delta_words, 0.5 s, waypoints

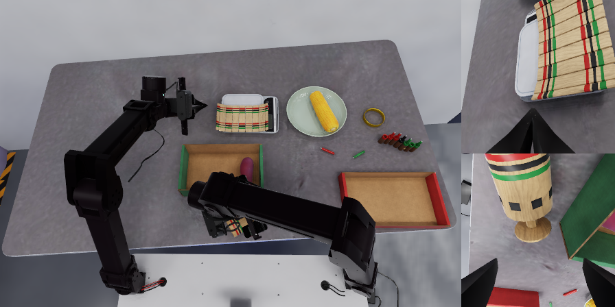R 20 761 183, 33 92 20, -36 -7 93, 74. L -129 763 509, 71 57 41, -2 59 -80, 0. Camera 878, -5 91 41, 100 5 0

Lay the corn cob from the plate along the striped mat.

R right 92 up 4 away 99 tipaway 7 cw 30 tipleft 19 open 2 L tipaway 0
